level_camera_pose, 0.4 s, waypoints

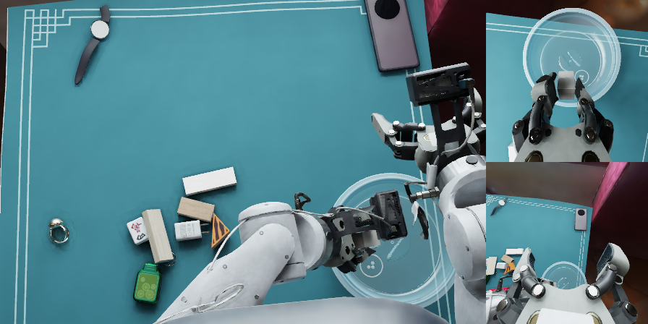R 238 808 293, -15 56 82, 98 -3 21, 121. L 195 1015 141, 65 75 15, 19 2 -98, 32. Camera 1092, 0 97 26, 100 0 0
R559702323485556582598497521121 L549754285565575515519502402032

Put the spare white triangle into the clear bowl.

L554754286564577509512502401000
